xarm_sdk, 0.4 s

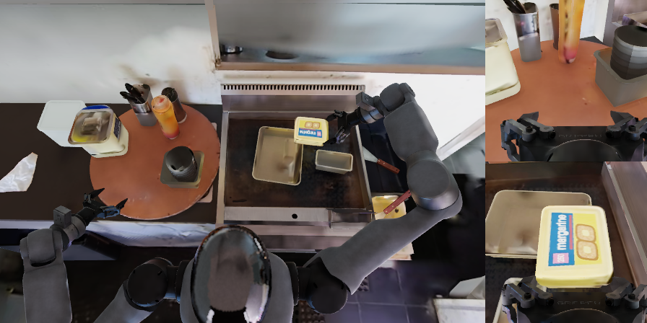R 556 -316 221, 6 59 -81, 99 -10 0, 97. L 303 469 192, 76 -29 -58, -37 -93 -1, 102. Camera -24 -28 1182, 43 3 -90, 2 -100 -2
right.set_servo_cartesian([555.6, -316.1, 220.8, 179.8, -36.1, 84.3])
right.set_gripper_position(806)
left.set_servo_cartesian([303.4, 469.3, 192.0, -179.1, -54.4, -22.3])
left.set_gripper_position(850)

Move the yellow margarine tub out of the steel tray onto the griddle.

right.set_servo_cartesian([574.8, -365.5, 211.9, 179.6, -36.3, 76.7])
right.set_gripper_position(715)
